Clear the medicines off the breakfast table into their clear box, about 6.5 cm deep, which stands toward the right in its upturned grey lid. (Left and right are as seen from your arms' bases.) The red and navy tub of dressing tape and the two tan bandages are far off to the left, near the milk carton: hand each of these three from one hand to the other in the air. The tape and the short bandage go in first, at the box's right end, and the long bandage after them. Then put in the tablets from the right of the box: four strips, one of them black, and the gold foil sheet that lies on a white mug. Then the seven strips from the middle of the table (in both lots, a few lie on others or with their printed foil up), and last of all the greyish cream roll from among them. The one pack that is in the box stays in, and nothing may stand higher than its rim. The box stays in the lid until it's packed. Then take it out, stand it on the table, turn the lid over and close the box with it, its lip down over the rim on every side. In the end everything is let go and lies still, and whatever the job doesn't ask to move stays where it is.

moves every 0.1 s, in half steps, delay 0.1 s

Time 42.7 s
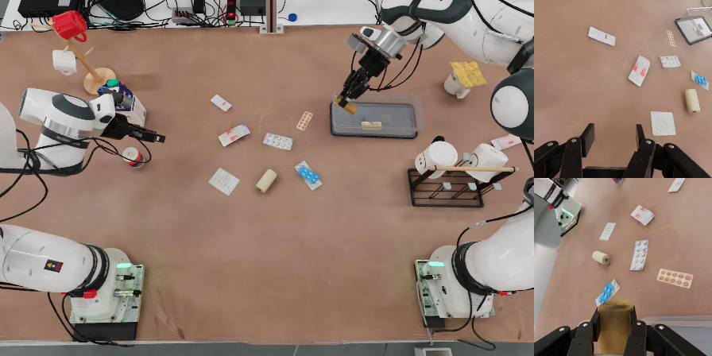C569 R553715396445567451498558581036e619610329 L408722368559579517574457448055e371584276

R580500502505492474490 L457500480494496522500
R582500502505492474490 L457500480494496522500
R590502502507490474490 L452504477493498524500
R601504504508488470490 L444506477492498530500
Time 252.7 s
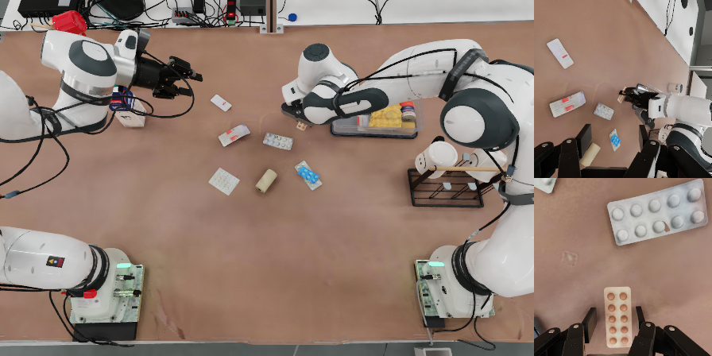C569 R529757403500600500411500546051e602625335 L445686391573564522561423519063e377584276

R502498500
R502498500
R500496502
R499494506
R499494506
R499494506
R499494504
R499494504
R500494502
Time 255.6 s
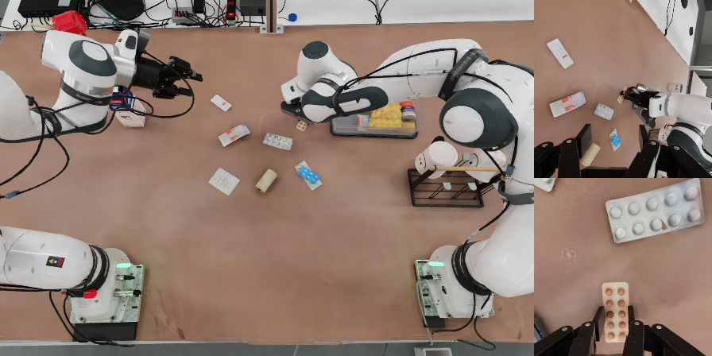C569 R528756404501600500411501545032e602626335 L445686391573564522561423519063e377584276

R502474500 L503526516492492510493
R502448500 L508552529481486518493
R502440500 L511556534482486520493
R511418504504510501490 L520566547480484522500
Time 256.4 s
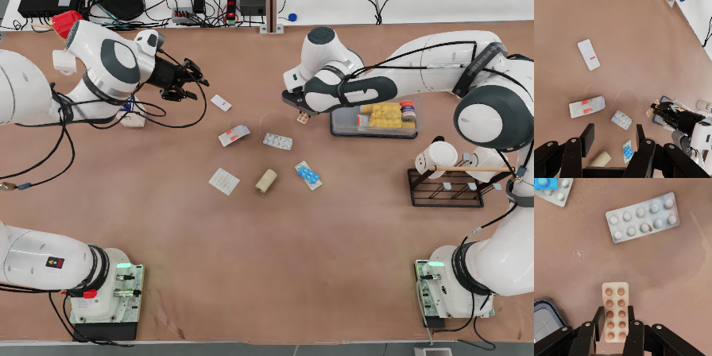C569 R529744405498600500414499551032e605619331 L446699396558579518570440538056e380586287

R532436497511536502490 L519566555480482520500
R537440501511540504490 L522570557480482520500
R540442506513542503490 L518576560478482521500
R537450509513538503490 L513564554479484519500
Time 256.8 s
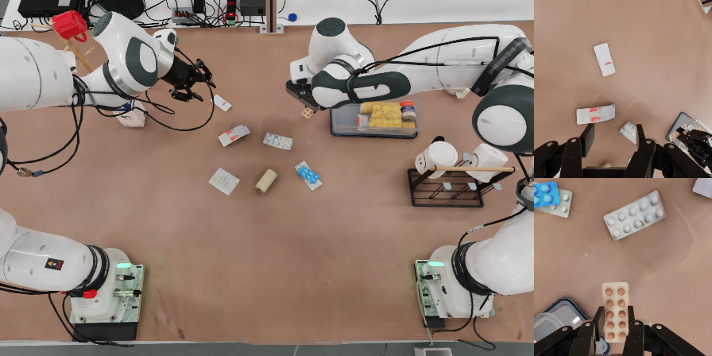C569 R533735405498600502424497564032e608612327 L448709401546588513573454551056e383590298

R541452512513540503490 L514570558478482521500
R546454513515544505490 L516576558474482524500
R542460514513538505490 L512566551478484521500
R548464515515540505490 L515572554476484521500
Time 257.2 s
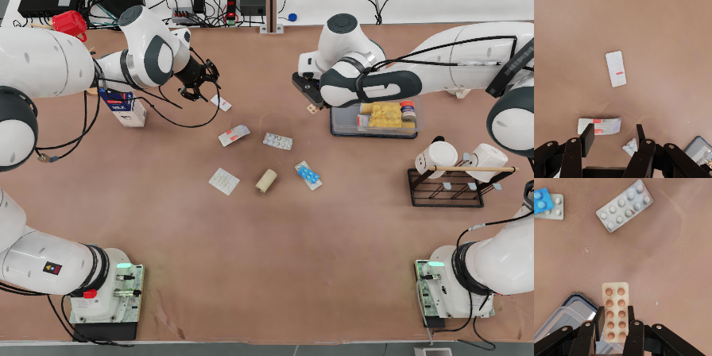C569 R539730405498600506437494577032e610607323 L449719407535594507572469563056e387597309

R554464513515544505490 L514578556474482524500
R546468513513540505490 L510566551476484521500
R552470514513540505490 L512572557476482523500
R556472515516544507490 L512576559475482526500
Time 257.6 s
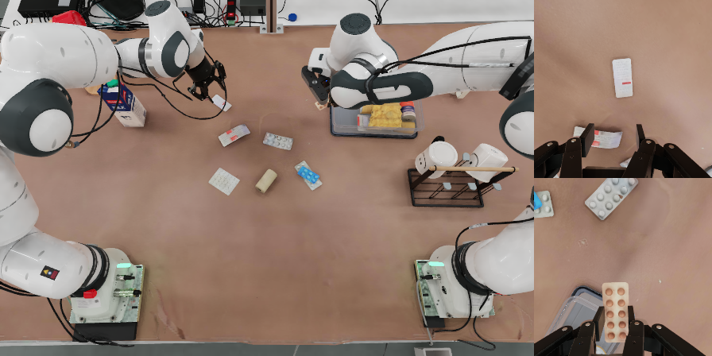C569 R546728406498599510452490587032e612603319 L451728413524597498568484572056e393606319

R550476514513538505490 L509566553479484525500
R560478514516542507490 L507546544485490517500
R566478515516546507490 L504528532492496510500
R573478518518552507490 L498510519497500505500
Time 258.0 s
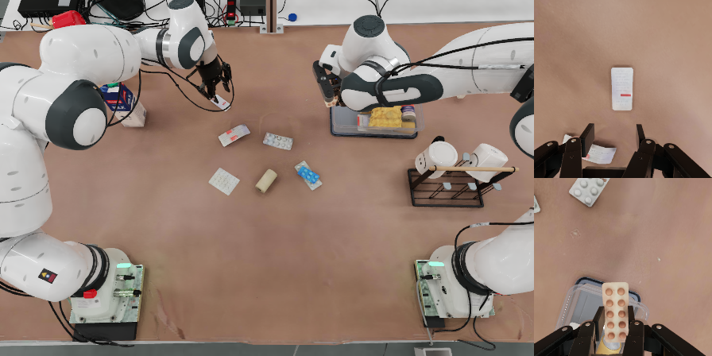C569 R553727407498599514466486593032e614600316 L453737417516598490563497577056e399616327

R577478517518552507490 L492500512
R569484517517546505490 L489496508
R559490517517540505490 L489496506
R540508514516528501490 L493498506
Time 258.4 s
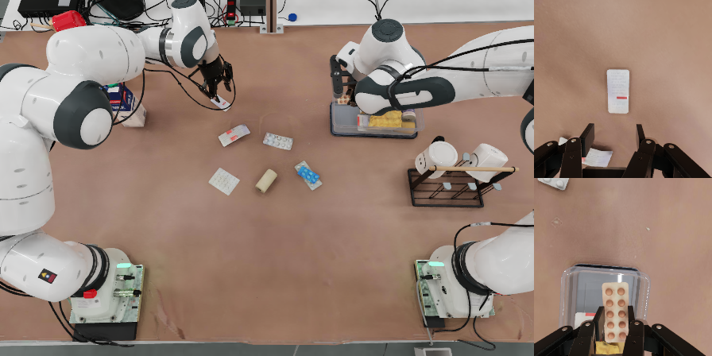C569 R564728409499598518491482598032e617597313 L454738419515598490563499578056e400618328

R525524513515520501490 L496500503
R509536513512512500490
R497546515510506500490 L502506500
R492554520510502500490 L502506502
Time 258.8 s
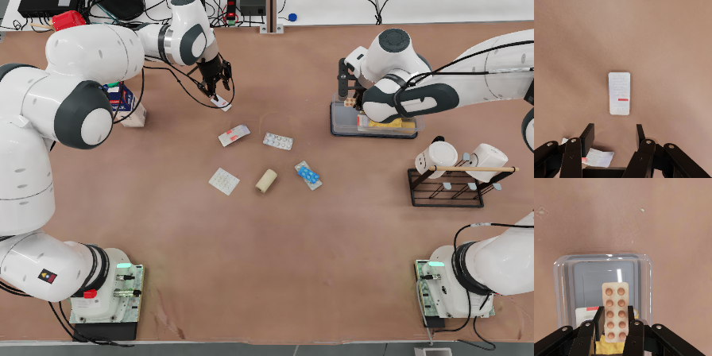C569 R570733408501598521503479598031e617598313 L453737420514598489563500577056e400619328

R490556522510502500490
R487556527510502500490
R485552528510502500490
R484534530510502498490
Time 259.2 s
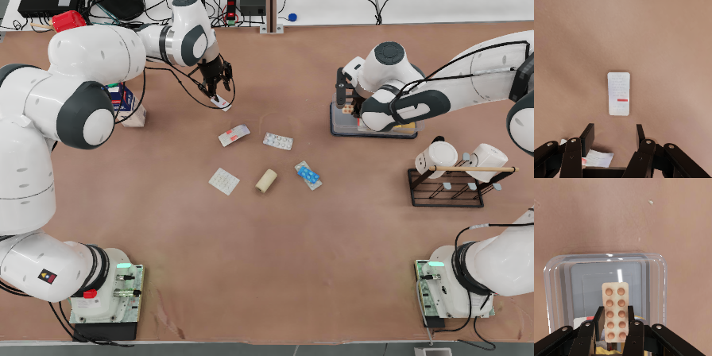C569 R571742407501598521504479598031e615601318 L453738420514598489563500577056e400619329

R483526534510502498490
R481520537510500498490
R479516539510500500490
R481514539512500500490
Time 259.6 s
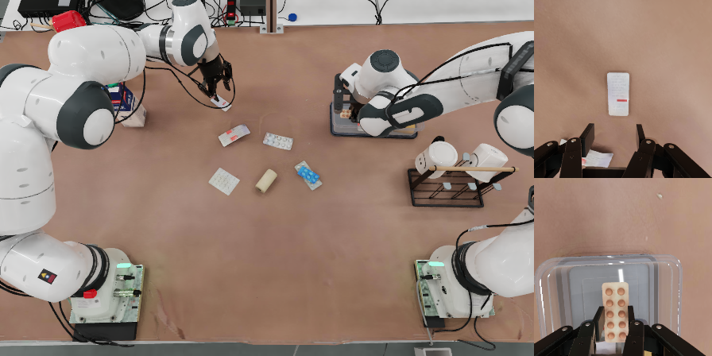C569 R570747407501598520504480598031e613604321 L453738420514598489563500577056e400619329

R483512538512502500490
R485512536510502500490
R483512534510500500490
R483512534510500500490
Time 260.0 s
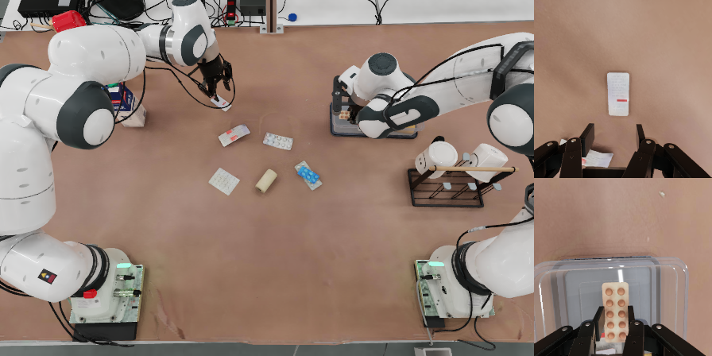C569 R570751407501598520504480598031e612606322 L453738420514598489563500577056e400619329

R483510534510500498490
R484506534510500498490
R486504531510500498490
R488504531510502498490
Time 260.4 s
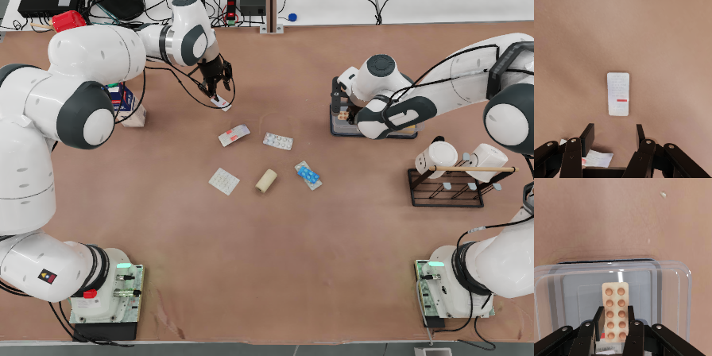C569 R569752408501598521504479598031e611607323 L453738420514598489563500577056e400619329

R488502531510502498490
R488502531510502498490
R489502527508500500490
R491502518
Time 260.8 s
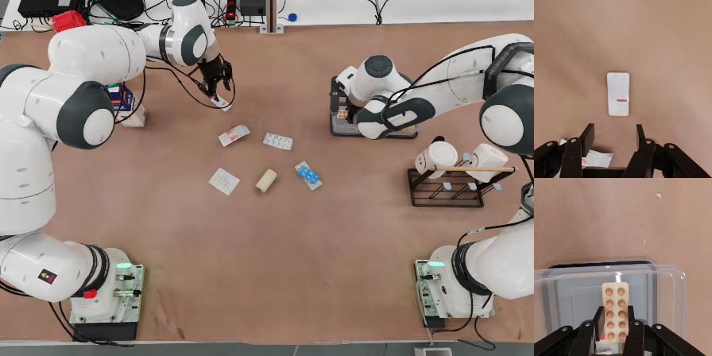C569 R568752410502597523504477597031e610608324 L453738420514598489563500577056e400619329

R496500511
hold
hold
R501498496
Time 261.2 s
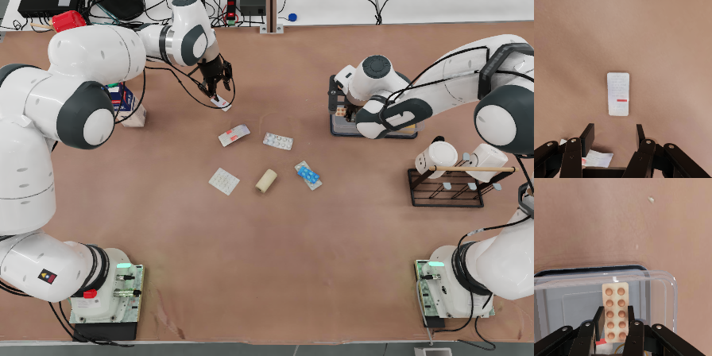C569 R567753412501597525504475597031e609609325 L453738420514598489563500577056e400619329

R501498496
R501498496
R501498496
R501498496
R501498496
R501498496
R501498496
R501498496
R501498496
R501498496
R501498496
R501498496
R501498496
R501498496
R501498496 L494500501
R502498498 L491502504498500498500
R502498498 L487504509
L486504511495500497500
L489506515495500495500
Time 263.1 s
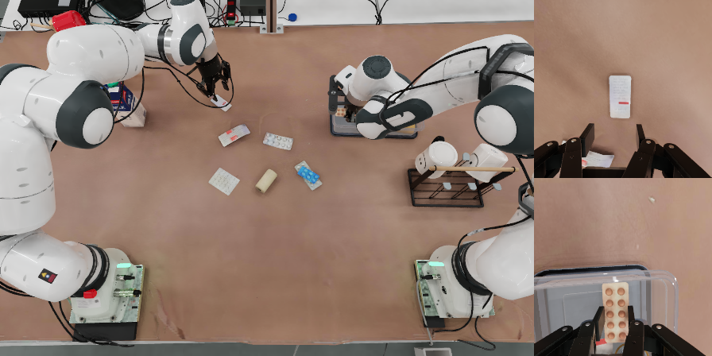C569 R567753412501597525504475597031e609609325 L451738420513598489563501578056e399619329

L495506513497502495500
L499506516496504493500
L504508518496504493500
L504510520496504491500
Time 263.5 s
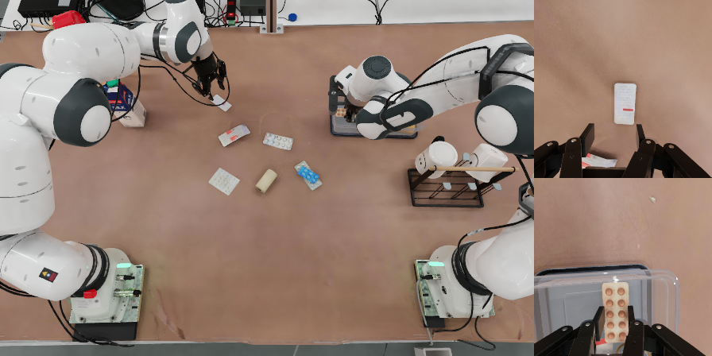C569 R567753411501597525504475597031e609609324 L448738421513598487561502579056e398619330

L503512524496504491500
L503516526496504489500
L509516523498504488500
L511518524498504488500
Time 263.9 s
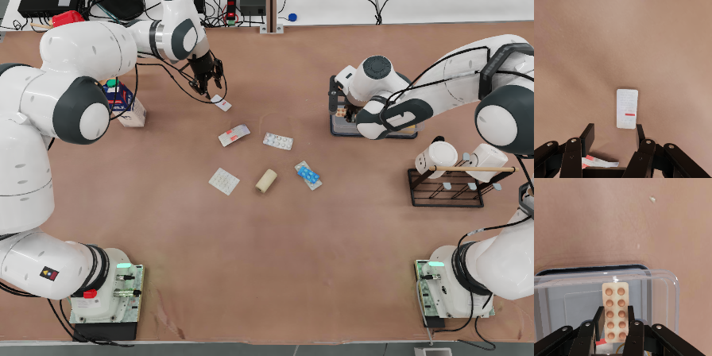C569 R567753411501597525504475597031e609609324 L445738422514598486562503579056e397620331

L513518522495504487500
L513518522495504487500
L513520524495504487500
L511520524497504486500
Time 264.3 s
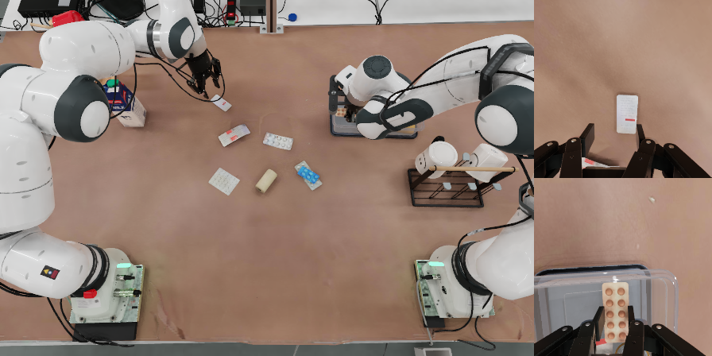C569 R567753411501597525504475597031e609608324 L443739424515598485562503578056e395622332

L515518521497504486500
L516520519498502488500
L520522516498502488500
L520526516498502488500
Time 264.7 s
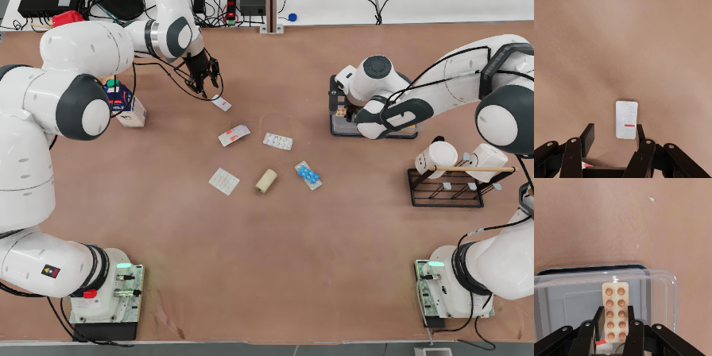C569 R567753412501597525504475597031e609608324 L441741425516597484562503578056e395624334

L522528516498504488500
L520530516498504488500
L520524516498504490500
L522524516498502490500
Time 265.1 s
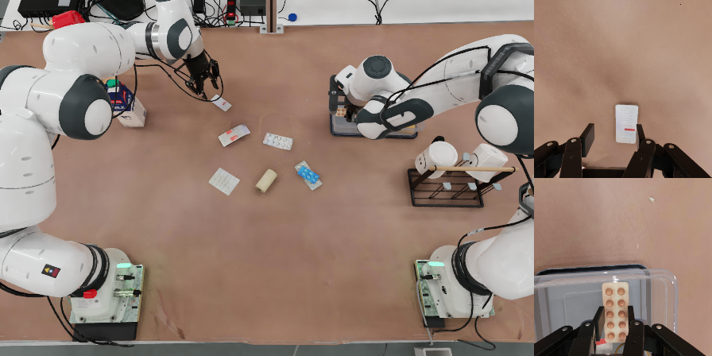C569 R567753411501597525504475597031e610608324 L441744426517597483562503578056e394625335

L522524516500502490500
L521526514500502490500
L521530514500502490500
L522528516500502490500
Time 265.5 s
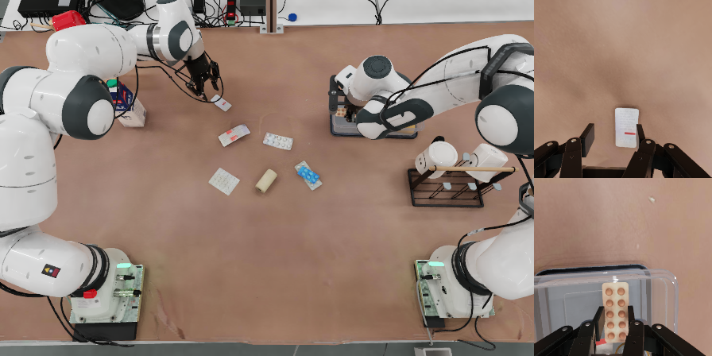C569 R567753411501597525504475597031e610608324 L441746425517597482562504578056e395627336

L524530518502502489500
L524530519502502489500
L524532519502502489500
L522532520502502489500
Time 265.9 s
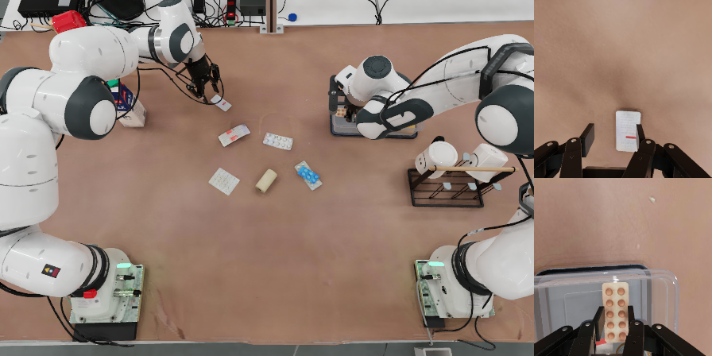C569 R567753411501597525504475597031e610608324 L441748425517597481562504578056e395628336

L522532520504502489500
L522532520504502489500
L522532520504502489500
L522530520502502489500
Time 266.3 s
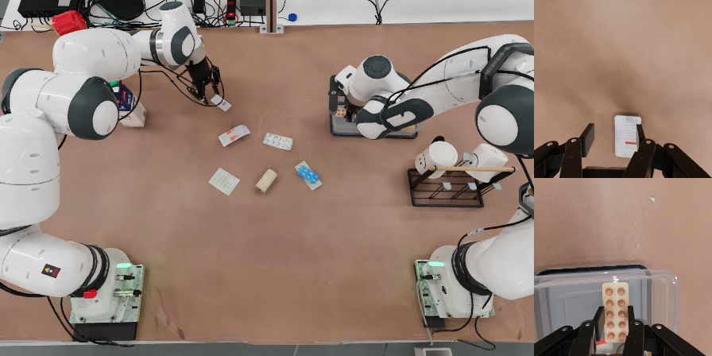C569 R567753411501597525504475597031e610608324 L441751425517597481562504578056e395630337

L524526519502502489500
L524524519502502489500
L522520520504502489500
L522520520504502489500
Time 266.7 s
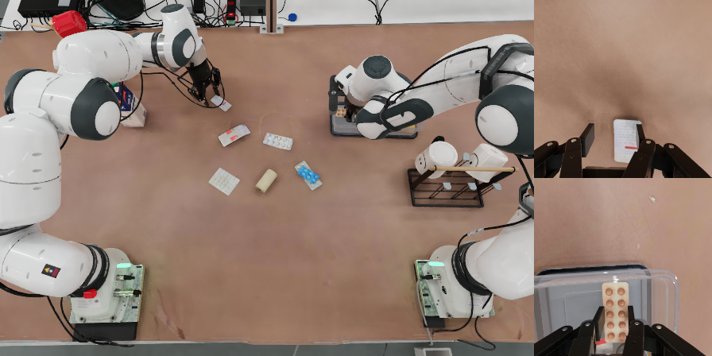C569 R567753411501597525504475597031e610608324 L441753425516597481562505578056e395631338

L522520520504502489500
L522520518502502489500
L522520518502502489500
L522520518502502489500
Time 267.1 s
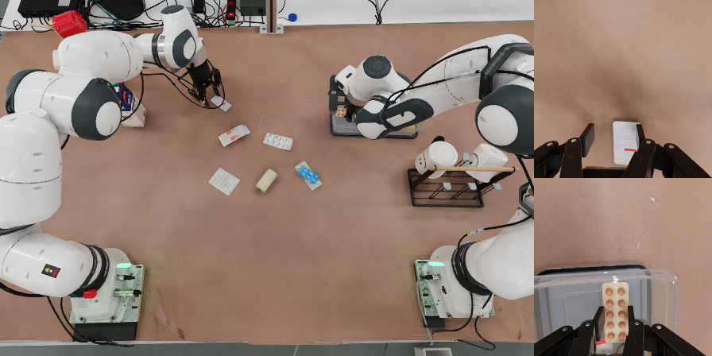C569 R567753411501597525504475597031e610608324 L441754425516597481562504578056e395632338

L522520518502502489500
L522520518504502489500
L522520518504502489500
L522520518504502489500
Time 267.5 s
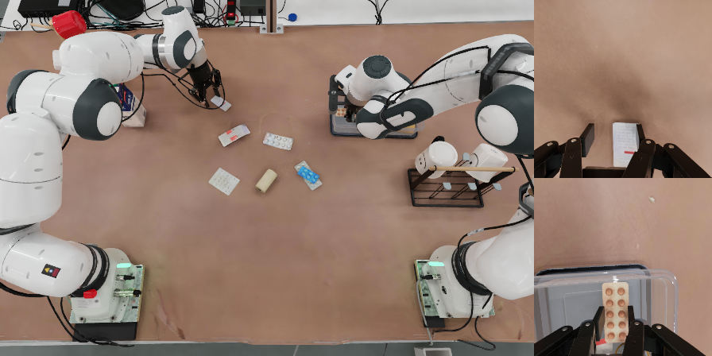C569 R567752411501597525504475597031e610608324 L441755425516597481563505578056e396632338

L522522518502502489500
L522524516502500489500
L522524516502500489500
L522526516502500489500
L522528516502502489500
L520530516502502489500
L520532516502502489500
L520534516502502489500
L500500500500500500500
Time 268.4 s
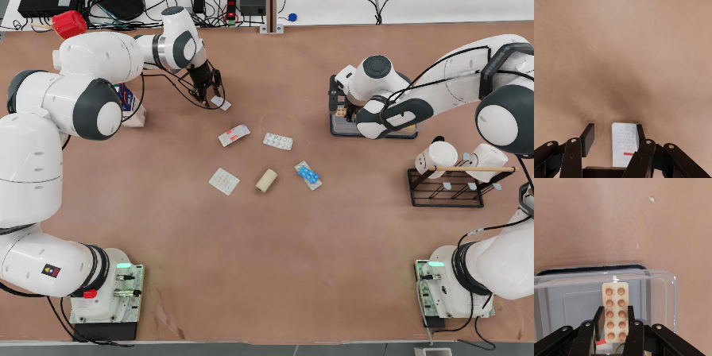C569 R567752412501597525504475597031e610608324 L441755425517597481563504578056e395632338

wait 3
L502496500500500500505
L502490502500500498505
L504488501500500498505
L511488504501500496500
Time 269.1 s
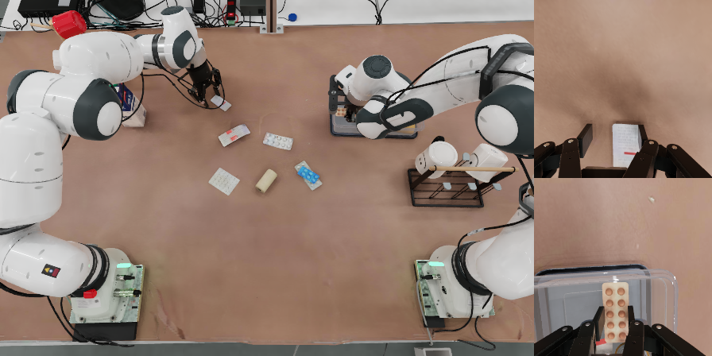C569 R567752412501597525504475597031e610608324 L440755426517597481563504578060e395632338

L518490509501502494500
L520492508500502492500
L524496509500502492500
L527502511502502489500
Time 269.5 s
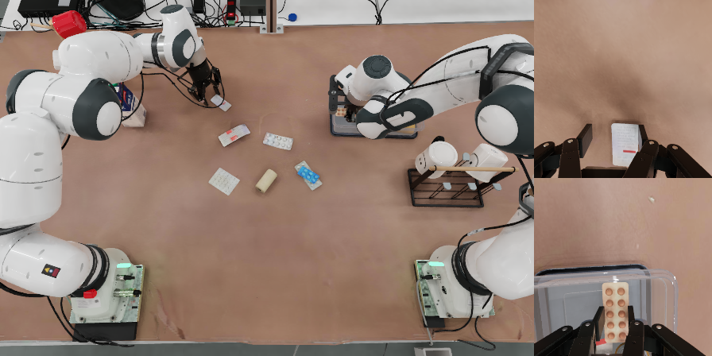C569 R567752412501597525504475597031e610608324 L441754426517597482563504578061e395632338

L526508509500502490500
L524514509500504490500
L522516510500504492500
L522518510500504492500
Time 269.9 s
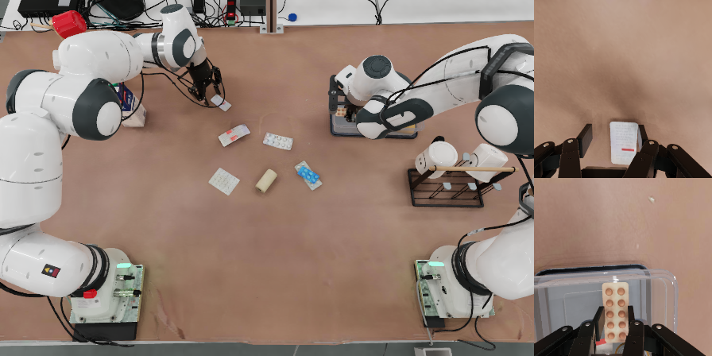C569 R567752412501597525504475597031e610608324 L441754426518597482563503578061e395632338

L522518510500502492500
L523518512502502491500
L523518512502502491500
L523516514502502491500
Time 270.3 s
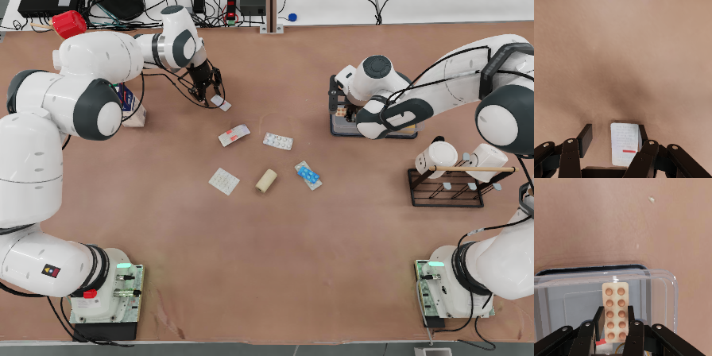C569 R567752412501597525504475597031e610608324 L441755426517597482563504578061e395632338

L523518514502502491500
L523518514502502491500
L523518514502502491500
L524518516502502491500
L524518516502502491500
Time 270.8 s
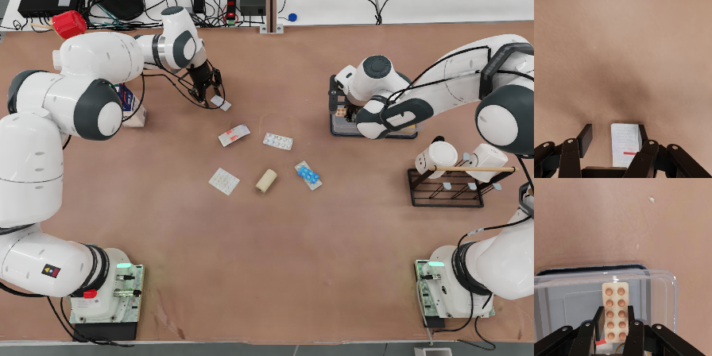C569 R567752412501597525504475597031e610608324 L441755426518597481563504578061e396633339

L520518516502502491500
L513516514503502493500
L507516507
L503516504
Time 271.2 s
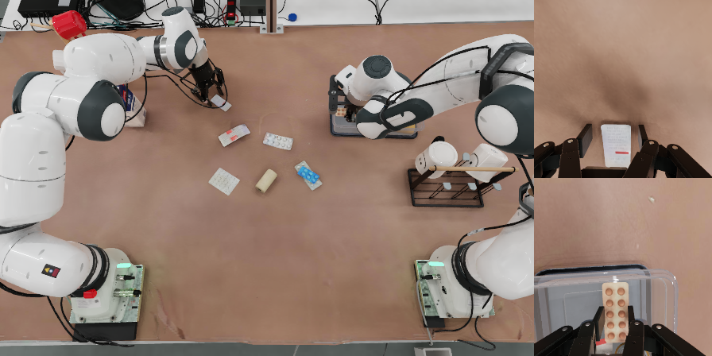C569 R567752412501597525504475597031e610608324 L444756427521596482564501577061e396635339

L502518500
L502516500
L502516500
L502516500
L502516500
L502516500
L502516500
L502516500
L502516500
L502512500500500500460
L502506500500500500460
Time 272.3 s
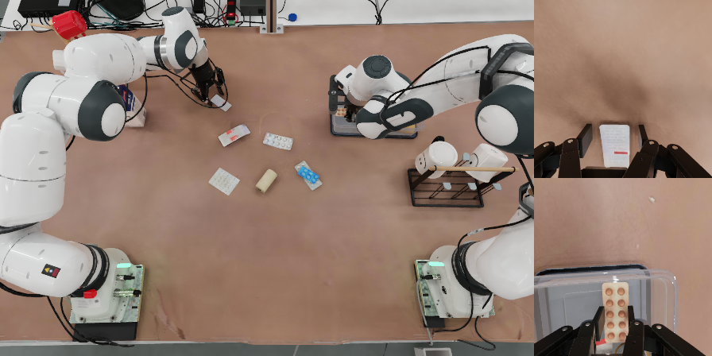C569 R567752412501597525504475597031e610608324 L444756428521596482564501577060e396635339

L502506500500500500460
L499512496500500500460
L497514495498500500465
L497514495500500500465
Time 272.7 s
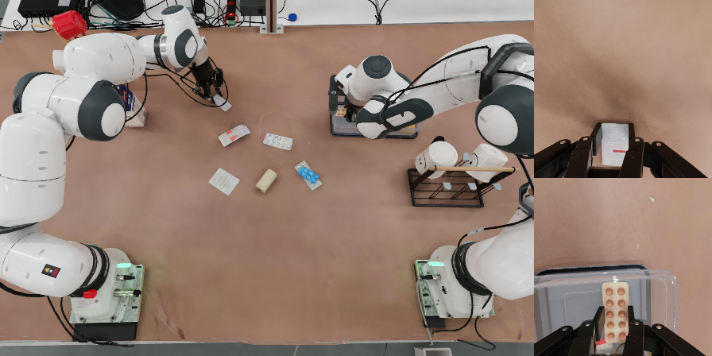C569 R567752412501597525504475597031e610608324 L444755428521596483564500577036e396635339

L497514495500500500465
L497514495
L497514495
L497514495
L497514495
L497514495
L497514495
L497514495
L497514495
L497514495
R500500500500500500514 L499484494
R500500500500500500509 L499454494
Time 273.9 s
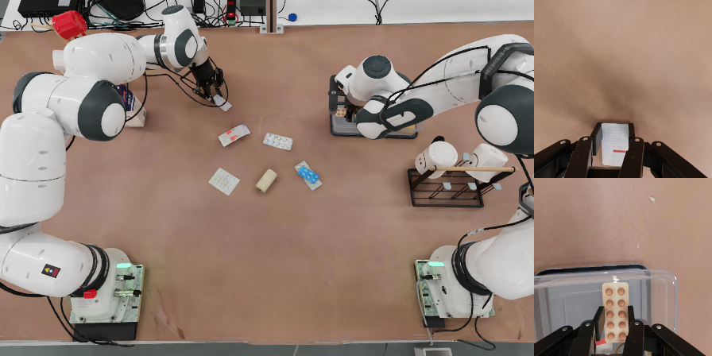C569 R567753411501597525504475597031e609608324 L444755428521596483564500577036e396635339

R500500500500500500509 L499452494
L516432489498492498490
L533418481496486499490
L538418476494484499490
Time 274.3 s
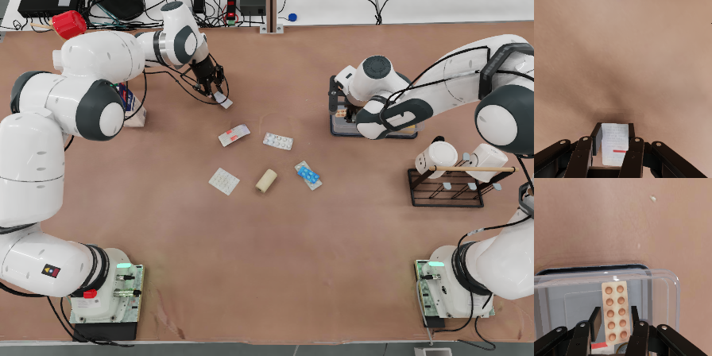C569 R567753411501597525504475597040e609609324 L446751430523596484563498578036e396633339

R504474499 L557428470494478499490
R507450496 L568442466494474499490
R513428493 L578454462494468499490
R516428489 L560466465494474499490
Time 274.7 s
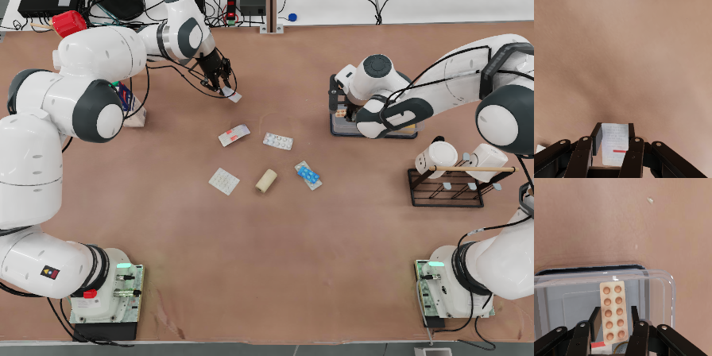C569 R567751412501597525504475597040e610608324 L456743428526595485555498583036e398630336

R510416482 L561468469496472499490
R503410477496502501500 L564466473498470498490
R498408472 L566464472498468498490
R472420475493502507500 L563464471498470498490
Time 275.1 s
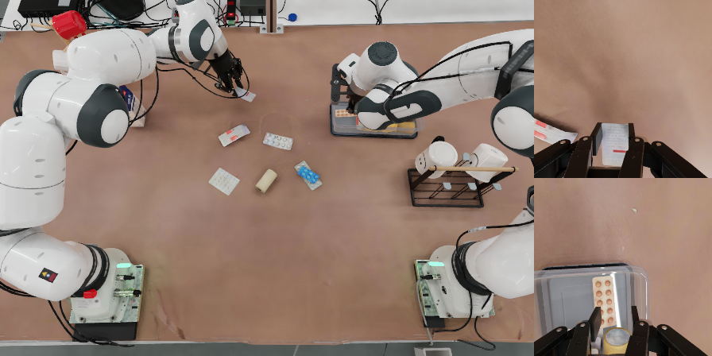C569 R567741414500597526504474597040e613604320 L468740426530595487544499590036e402629334

R449434480493502514500 L558464472496472499490
R431448483490502518500 L552466473496474499490
R445466491493502514500 L532472477498478500490
R440470498491502514500 L525474481498480500490
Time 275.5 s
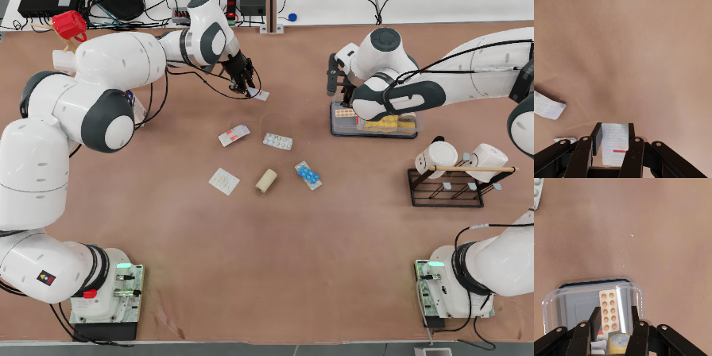C569 R560732412494597523507477597040e615600316 L478738424532594489535499594036e405629332

R433472503491504514500 L523474481498482500490
R418470507490502518500 L523474481498482500490
R432478508491502514500 L517474482498484500490
R426484509491502516500 L515476483498486500490
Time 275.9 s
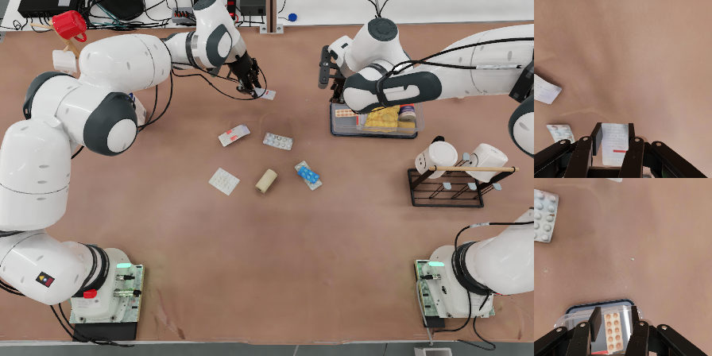C569 R548727412485597520510482598040e614601317 L485736422534594491527499596036e408629331

R422490510489502517500 L511476483498486500490
R411490512488502519500 L511476485498486500490
R431492510491502514500 L505478487498488502490
R425494513491502516500 L507478486498488502490
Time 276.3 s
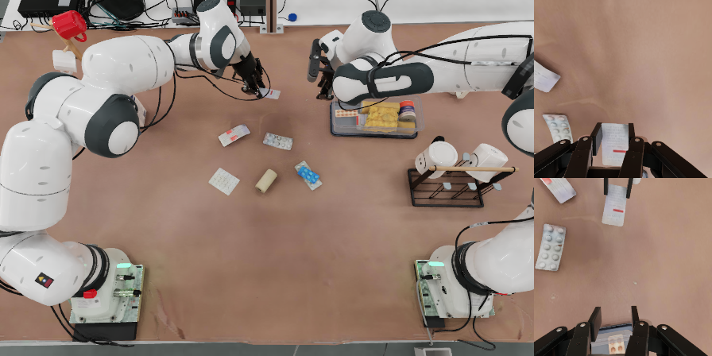C569 R537724413477596516513486598040e613603320 L488735422535593492523499597036e409629330

R421496512490502518500 L508476488498488502490
R422496510490502518500 L508476488498490500490
R417496511490502518500 L502478491500492500490
R420498510489502517500 L496480493500492502490
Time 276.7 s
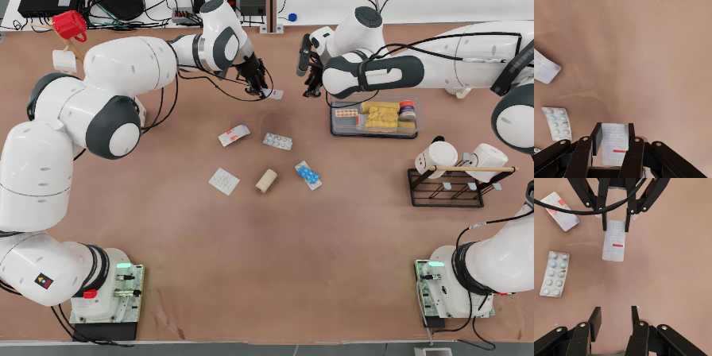C569 R526723415469594514515491598040e612607324 L491735421536593493520500598036e410628330

R434500507491502514500 L493482493500492502490
R440500508490502512500 L490482492498494502490
R448500507492500512500 L490482492498494502490
R454498503492500510500 L490482492498494502490
